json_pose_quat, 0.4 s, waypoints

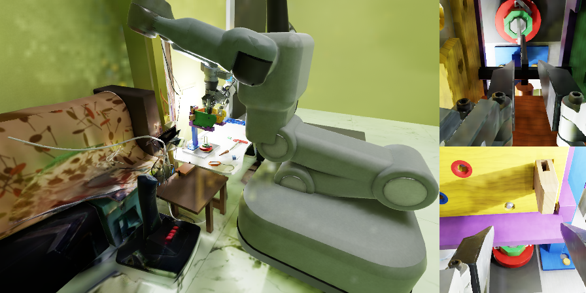R 359 -160 198, 7 86 -50, 100 -7 3, 51. L 331 -62 205, 14 0 -99, 6 100 1, 18. Camera -223 800 567, 44 -77 -46, -87 -49 -1
{"right": {"position": [0.359, -0.160, 0.198], "rotation": [0.333, -0.629, -0.595, -0.374], "gripper": 0.051}, "left": {"position": [0.331, -0.062, 0.205], "rotation": [0.069, 0.030, 0.997, 0.004], "gripper": 0.018}}

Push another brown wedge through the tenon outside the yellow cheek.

{"right": {"position": [0.359, -0.166, 0.195], "rotation": [0.331, -0.632, -0.594, -0.371], "gripper": 0.050}, "left": {"position": [0.332, -0.061, 0.222], "rotation": [0.071, 0.029, 0.997, 0.005]}}
